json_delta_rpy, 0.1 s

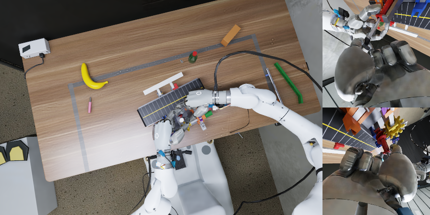R 437 -9 181, -39 54 -74, -82 -58 1, 33, tips -63 -143 230, -61 -184 230, -28 -145 132, -7 -147 129, 13 -153 122. L 437 -13 270, 32 -80 -51, 92 39 -4, 15, tips -64 155 215, -65 181 218, -33 152 123, -12 154 120, 8 159 113. Camera 404 98 1133, 10 -3 -99, -28 -96 0

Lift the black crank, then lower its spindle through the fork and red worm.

{"right": {"position": {"x": 4.5, "y": -7.5, "z": 9.1}, "rotation": {"roll": 0.0, "pitch": -0.2, "yaw": 0.1}, "grip": 0.38}, "left": {"grip": 0.00}}
